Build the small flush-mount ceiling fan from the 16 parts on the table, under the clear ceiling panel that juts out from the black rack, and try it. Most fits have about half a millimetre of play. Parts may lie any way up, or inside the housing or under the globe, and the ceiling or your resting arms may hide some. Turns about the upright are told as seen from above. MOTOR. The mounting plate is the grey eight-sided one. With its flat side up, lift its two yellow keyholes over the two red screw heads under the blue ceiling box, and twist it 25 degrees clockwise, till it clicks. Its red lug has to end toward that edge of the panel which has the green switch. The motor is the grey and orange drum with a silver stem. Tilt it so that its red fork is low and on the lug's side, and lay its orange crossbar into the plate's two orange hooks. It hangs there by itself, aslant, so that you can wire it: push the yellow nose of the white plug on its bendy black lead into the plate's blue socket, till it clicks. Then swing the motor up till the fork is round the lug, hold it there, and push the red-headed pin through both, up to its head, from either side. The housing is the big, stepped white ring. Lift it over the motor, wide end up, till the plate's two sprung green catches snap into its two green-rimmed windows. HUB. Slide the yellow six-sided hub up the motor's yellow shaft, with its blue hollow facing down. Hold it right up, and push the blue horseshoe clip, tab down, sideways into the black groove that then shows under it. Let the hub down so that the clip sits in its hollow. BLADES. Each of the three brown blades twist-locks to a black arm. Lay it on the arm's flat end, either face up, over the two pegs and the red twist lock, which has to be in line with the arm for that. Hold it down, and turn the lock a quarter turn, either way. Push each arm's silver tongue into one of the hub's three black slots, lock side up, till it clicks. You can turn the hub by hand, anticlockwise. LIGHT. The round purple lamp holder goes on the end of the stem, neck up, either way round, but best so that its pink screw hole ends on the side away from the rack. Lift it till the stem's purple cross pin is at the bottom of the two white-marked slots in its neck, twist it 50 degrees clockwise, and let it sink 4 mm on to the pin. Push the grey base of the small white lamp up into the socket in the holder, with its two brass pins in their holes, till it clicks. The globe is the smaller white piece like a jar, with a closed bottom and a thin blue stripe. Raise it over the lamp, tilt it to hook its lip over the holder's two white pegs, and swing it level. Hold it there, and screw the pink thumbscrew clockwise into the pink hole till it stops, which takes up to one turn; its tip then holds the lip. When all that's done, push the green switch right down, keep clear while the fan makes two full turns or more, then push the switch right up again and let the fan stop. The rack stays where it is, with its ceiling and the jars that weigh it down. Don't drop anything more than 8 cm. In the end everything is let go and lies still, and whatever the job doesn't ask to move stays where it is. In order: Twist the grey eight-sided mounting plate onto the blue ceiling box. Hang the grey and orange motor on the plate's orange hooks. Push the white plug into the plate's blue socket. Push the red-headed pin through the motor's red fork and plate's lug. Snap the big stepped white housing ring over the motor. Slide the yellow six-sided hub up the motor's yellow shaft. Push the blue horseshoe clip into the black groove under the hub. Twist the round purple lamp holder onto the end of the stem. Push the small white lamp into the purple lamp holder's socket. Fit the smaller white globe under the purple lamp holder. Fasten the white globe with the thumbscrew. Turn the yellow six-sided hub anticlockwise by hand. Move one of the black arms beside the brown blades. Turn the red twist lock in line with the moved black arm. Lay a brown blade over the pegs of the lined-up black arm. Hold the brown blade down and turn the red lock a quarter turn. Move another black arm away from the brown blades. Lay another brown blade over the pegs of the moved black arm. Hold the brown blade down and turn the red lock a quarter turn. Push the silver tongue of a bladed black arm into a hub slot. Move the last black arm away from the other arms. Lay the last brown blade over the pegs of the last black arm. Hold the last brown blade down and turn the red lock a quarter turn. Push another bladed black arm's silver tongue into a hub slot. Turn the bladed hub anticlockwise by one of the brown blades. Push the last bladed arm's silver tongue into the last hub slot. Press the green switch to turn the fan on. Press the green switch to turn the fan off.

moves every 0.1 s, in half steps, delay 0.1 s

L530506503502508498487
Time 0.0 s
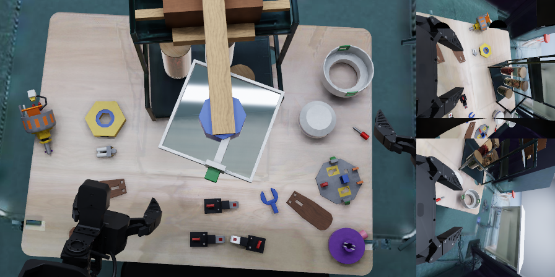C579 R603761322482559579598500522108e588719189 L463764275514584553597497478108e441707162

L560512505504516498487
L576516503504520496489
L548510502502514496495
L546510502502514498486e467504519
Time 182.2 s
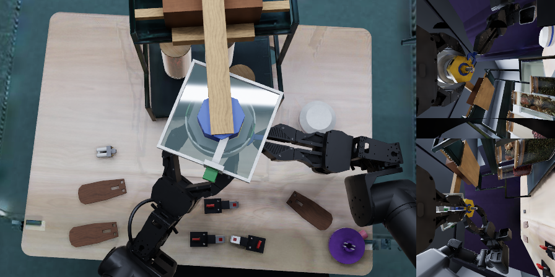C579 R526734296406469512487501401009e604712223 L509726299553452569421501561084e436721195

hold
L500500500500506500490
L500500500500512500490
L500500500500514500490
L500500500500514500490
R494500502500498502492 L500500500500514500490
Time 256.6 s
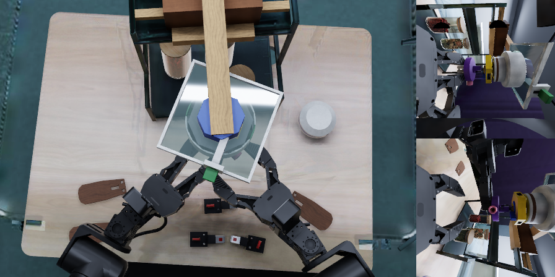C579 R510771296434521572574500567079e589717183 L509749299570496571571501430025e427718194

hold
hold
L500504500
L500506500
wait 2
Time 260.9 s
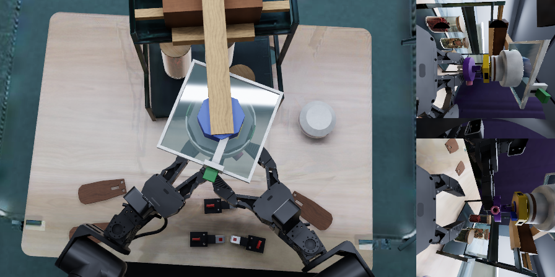C579 R510771296434521572574500567080e589717183 L510747299571497571571500429025e425716192

L498486504
L496486504
L496486502
L498486502
L498486504
L498486504
L498486504
L498492504
L498496504
L498502504
L498506502
L500508500
L500510500
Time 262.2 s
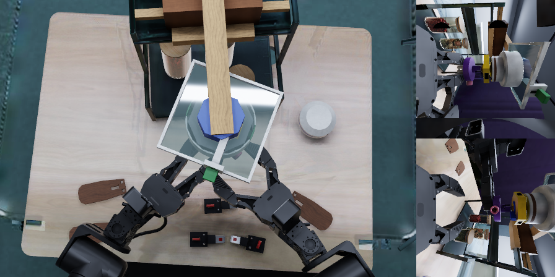C579 R510771296434521572574500567080e589717183 L509747299570496571571500429025e426717193

L500512500
L500510500
L500506498
L500506498
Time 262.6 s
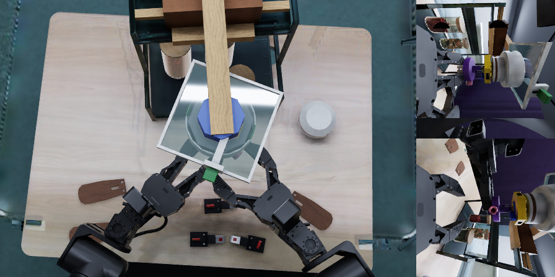C579 R510771296434521572574500567080e589717183 L510748299570495571571501430025e427717193

L500506498
L500506498
L500506498
L500506498
L500504498
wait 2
L500504498
L500506498
L500506498
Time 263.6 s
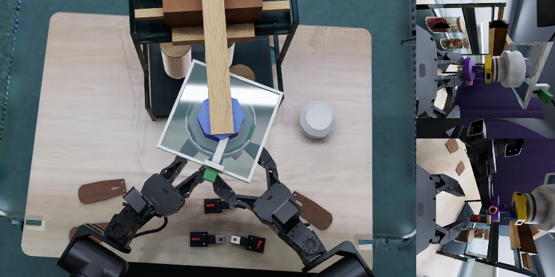C579 R510771296434521572574500567080e589717183 L509748299570495571571500430025e427717193

L500506500
L500506500
L500506500
L500506500
L500506500
L500504498
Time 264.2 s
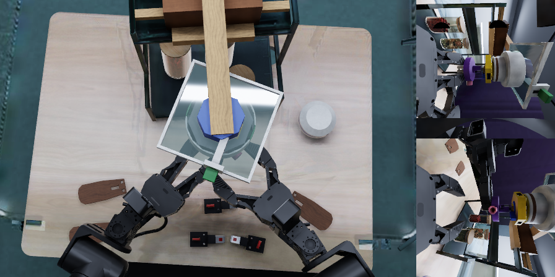C579 R510771296434521572574500567080e589717183 L509749299570495571571500430025e427718193

hold
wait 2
L500500500
L500502500
hold
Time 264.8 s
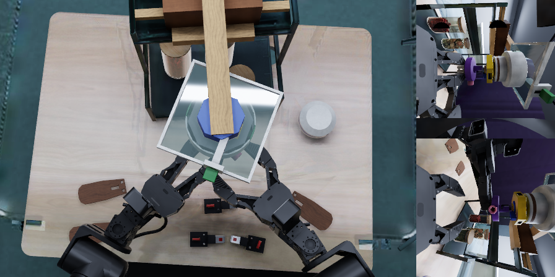C579 R510771296434521572574500567080e589717183 L509749299570496571571500430025e427718193

hold
hold
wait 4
L500496500
L500492500
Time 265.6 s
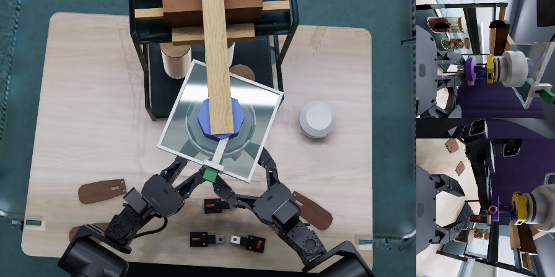C579 R510771296434521572574500567080e589717183 L509749299570496571571500430025e427718193

L500488500
L498488500
L498486502
L496486502
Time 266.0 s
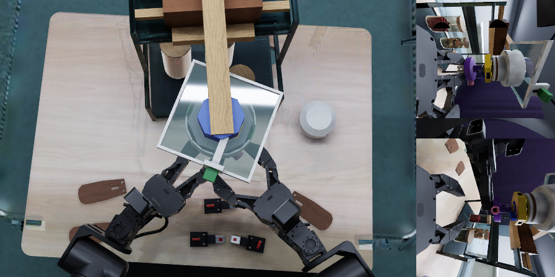C579 R510771296434521572574500567080e589717183 L510748299571496571571500429025e427717193

L496486502
L496486502
L496484502
L496484504
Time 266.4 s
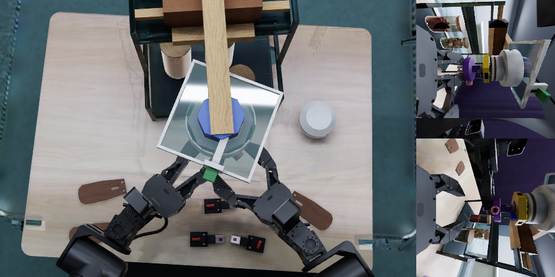C579 R510771296434521572574500567080e589717183 L510747299571497571571500429025e426717192

L496484504
L496486504
L498486504
L498486504
L498486504
L498486504
L498486504
L498492504
L498498502
hold
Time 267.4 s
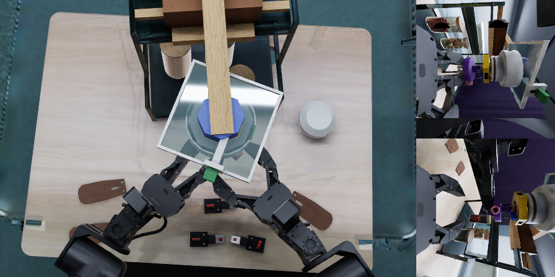C579 R510771296434521572574500567080e589717183 L510747299571497571571500429025e425716192

L500502502
L500506502
L500508502
L502510500
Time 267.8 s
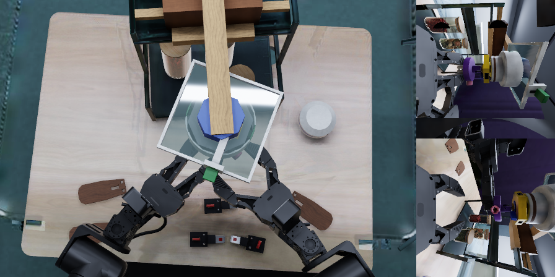C579 R510771296434521572574500567080e589717183 L509747299570496571571501430025e426717193

L502512500
L502512498
L500512498
L500512498
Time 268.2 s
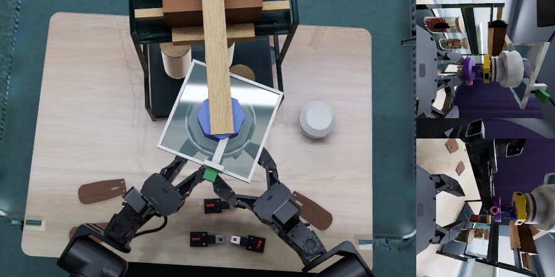C579 R510771296434521572574500567080e589717183 L509747299570495571571501430025e427717193

L502512498
L502512498
L502512498
L500512498
L500512496
L500510496
L500510498
L500510498
L500510498
L500510498
L500510496
L500508498
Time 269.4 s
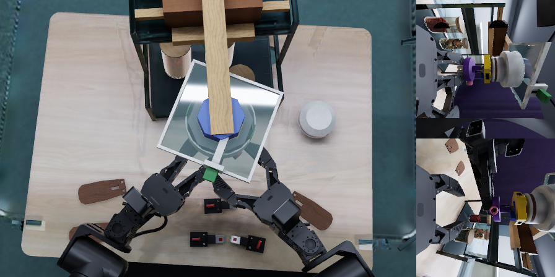C579 R510771296434521572574500567080e589717183 L509748299570495571571501430025e427717193

L500506498
L500506498
L500506498
L500506498
L500506498
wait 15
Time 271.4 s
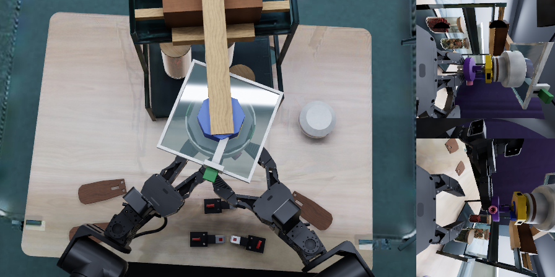C579 R510771296434521572574500567080e589717183 L509749299570496571571500430025e427717193

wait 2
L500496500
L500492500
L500486500
L500486502
L498484504
L498482504
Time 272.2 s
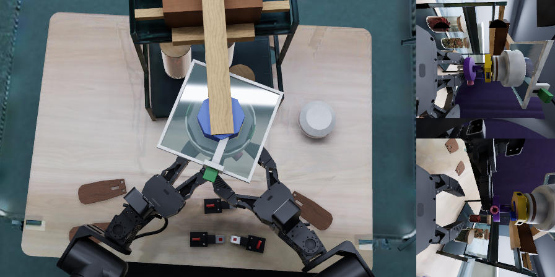C579 R510771296434521572574500567080e589717183 L510748299571497571571500429025e426717192

L496480504
L496484504
L496486504
L496486504
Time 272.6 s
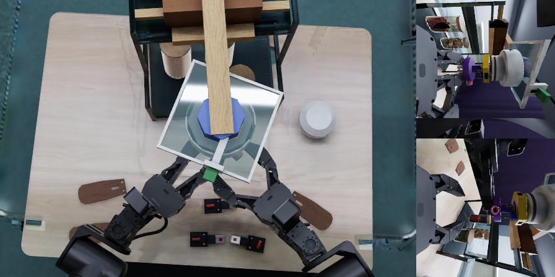C579 R510771296434521572574500567080e589717183 L510747299571497571571500429025e426717192

L496486504
L496486506
L496486506
L498488504
L498488504
L498488504
L498488504
L498488504
L498488504
L500500500500500500490
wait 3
R528504509492508494526 L500504502
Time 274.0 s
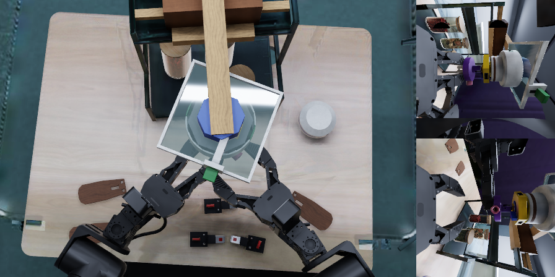C579 R510771296434521572574500567080e589717183 L510747299571497571571500429025e425716192

R557508518483516487526 L500508502
R561502517485516489522 L500508504
R559502517486514491510 L500506502502500500514
R565510521484514491500e530490499 L502506500
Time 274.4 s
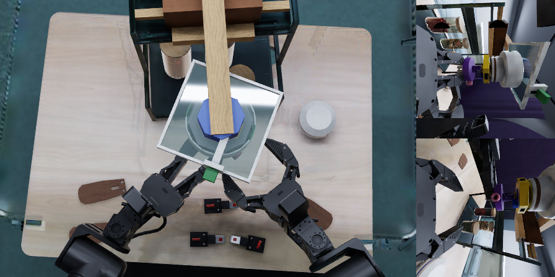C579 R520773299443533575580501560105e592715180 L509747299571496571571501429026e426717193

R571508527486516491500e530492505 L502508498
R569510529483516489500 L502510496496500500506
R567508529484516491500 L502510496
R568506533486516491500 L502510496
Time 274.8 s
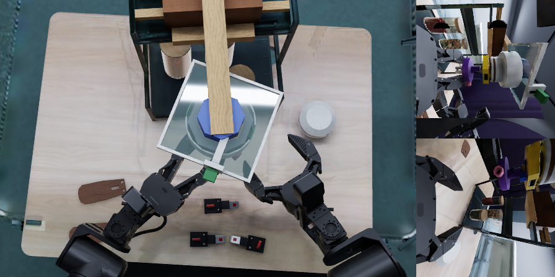C579 R533776303454546576586503551107e596714180 L509746299570495571571501430038e426717193

R570510533484516491500 L487510483
R570508533482516491500 L473512467
R568506533484518493500 L464512462
R566508535484518493500 L462512462
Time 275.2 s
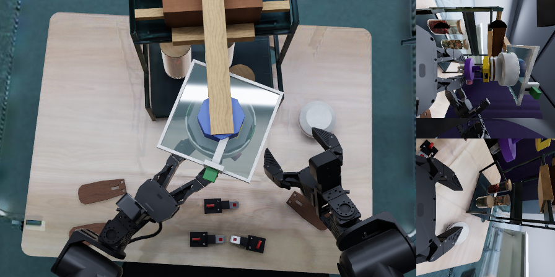C579 R547780308466559573592503540107e597715183 L506747296570495571571500430039e424715190

R559510531484516493500 L464512464
R551504532488514493500 L469512467
R535500522492510496500 L479512477
R527502517492508496500e507502528 L481512477
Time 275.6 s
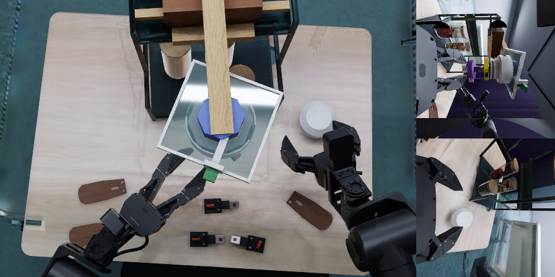C579 R558782313477569569595502530107e596717189 L500747290570495571571500430039e421712186

R527506513490508496500e507502528 L479510477
R525504513492506496500 L479512479
R521502511494506496500 L483512483
R514502509496504498500 L485514485
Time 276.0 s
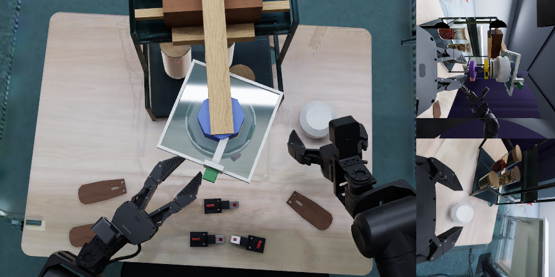C579 R563783315482574565597501525107e596717194 L496747286570495571571500430039e419710184

R510502508496504498500 L487514487
R510502506496504498500 L489514488
R508500506496504500500e509498514 L489514488
R510502506e511498514 L489512488
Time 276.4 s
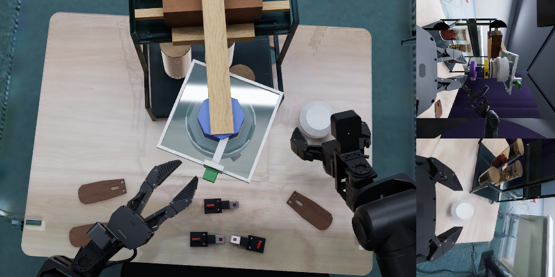C579 R565784316484576563597501523107e595718196 L494747284570495571571500430039e418709183

R514504505496502496500 L490514490
R508504502 L494514492
R502498506 L496514494
L496514496
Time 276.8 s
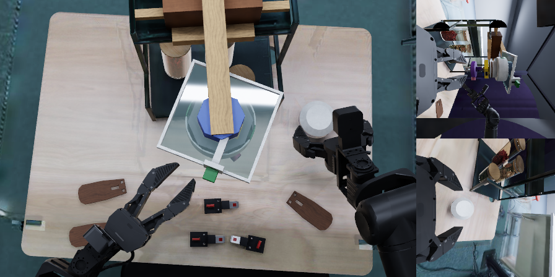C579 R566784317486577562598501521107e596718198 L493747283570495571571500430039e417709183

L496512496
L498512496
L498512498
L498512498
L498512498
L498512498
L498510498
L498510498
L500508498
L500508498
L500508498
L500508498
L500508498
L500506498
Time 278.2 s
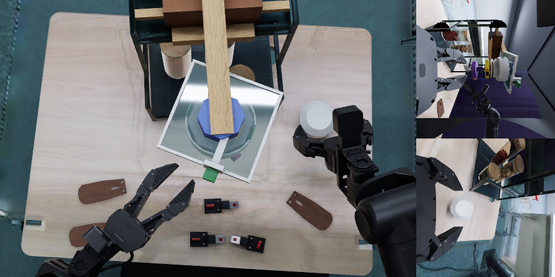C579 R566784317486577562598500521107e596718199 L493748283570496571571500430039e417708183

L498506498
L498504500
hold
hold
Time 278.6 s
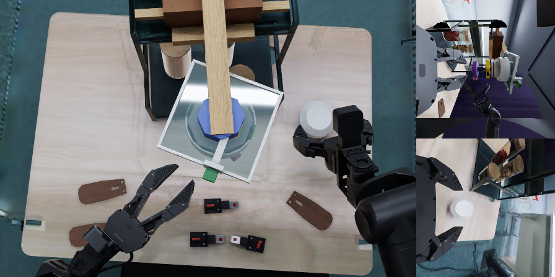C579 R566784317486577562598500521107e596718199 L493748282570496571571500430039e417708183

hold
R498518508
R497532514
R495536512498500500500
R495528512
R495520514
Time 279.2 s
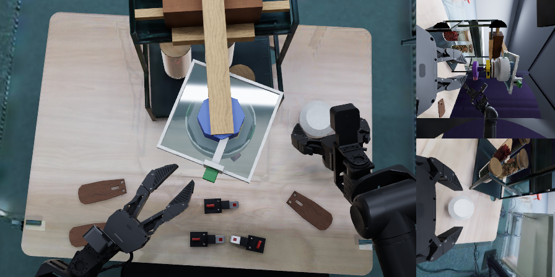C579 R566790319487578562598501521107e595718201 L493749282570496571571500430039e417708183

R494516510
R494514508
R496512506e511496516
R496510508500500500495e513496517
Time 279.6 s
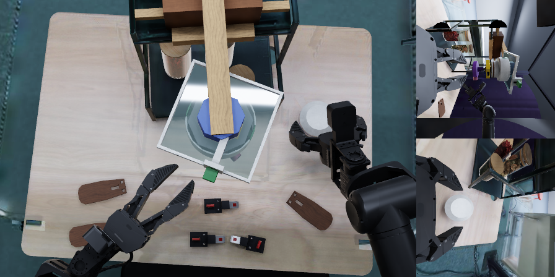C579 R566793321486578561598501520107e594719204 L493749282570496571571500430039e417708183

R500512510500500498495
R498512508500500498495
R498506504500500500481
R498500502500500500483
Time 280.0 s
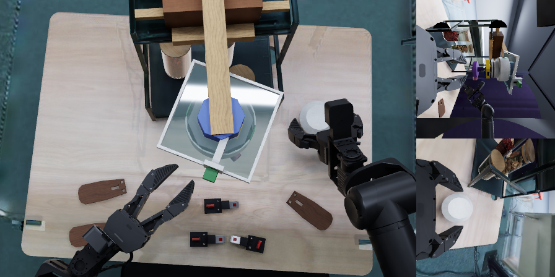C579 R565795323487578561598501520101e595718206 L493748282570496571571500430039e417708183

R498498502500498500486
R498500500500498500494
hold
hold
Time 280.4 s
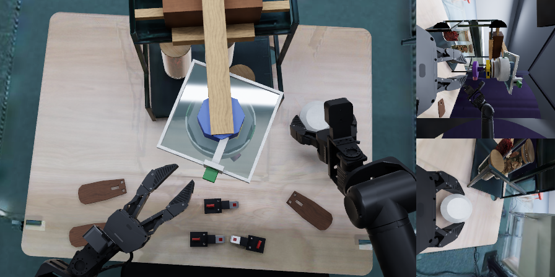C579 R565795323487578561598501520086e595718206 L493748282570496571571500430039e417708183

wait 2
R500500500500500500484
R500500500500500500484
R500500500500500500487
R500500500500500500487
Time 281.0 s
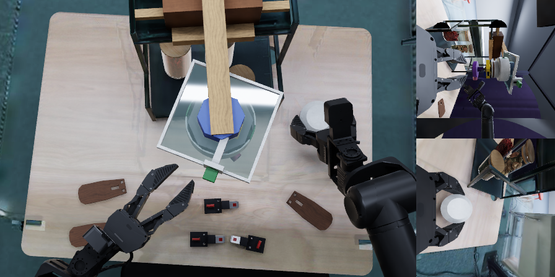C579 R565795323487578561598501521084e595718206 L493748282570496571571500430039e417708183

R500500500500500500487
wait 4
R500476500
R500454500
R502434506
R504432506
R502424506
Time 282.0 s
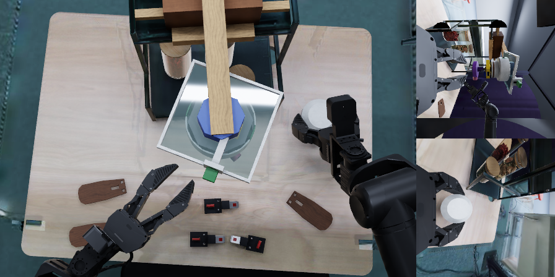C579 R565787322486579560598501521084e596718206 L493748282570496571571500430039e417708183

R502416506
R500442510
R500474510
R498496502
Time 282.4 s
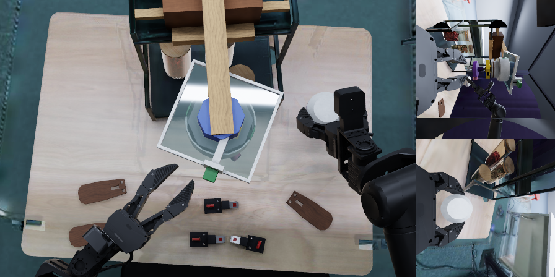C579 R565776323487578561598501521084e597718206 L493748282570496571571500430039e417708183

R498496502
R498496502
R498496502
R498496502
R498496502
R498496502
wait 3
L523500479498508490526
L546500458493516478526
L542502464493512482520
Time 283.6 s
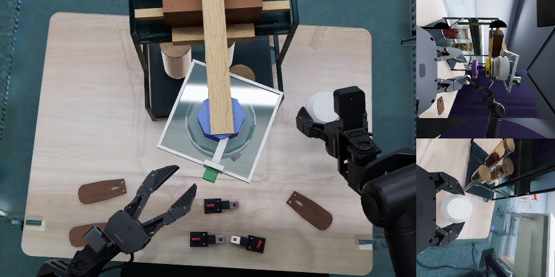C579 R565775323487578561598501521084e596718206 L495748280573494568568496427051e418709183

L543502466493512482532
L550500458491516476527
L542502464493514482520
L542502464493512482526
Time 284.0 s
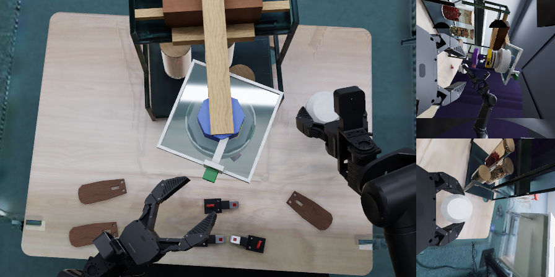C579 R565775323487578561598501521084e596718206 L504748272578487561559483421085e422712184

L548500460493516476521
L544502464493512482516
L539502470493510484507
L539498466493512482500
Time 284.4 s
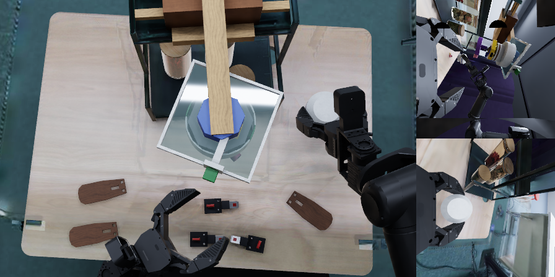C579 R565775323487578561598501521084e596718206 L512749266581479555549472417107e428715185

L542500462493514482500
L523500479498508490500
L521500485498506492500
L521498485496506490500
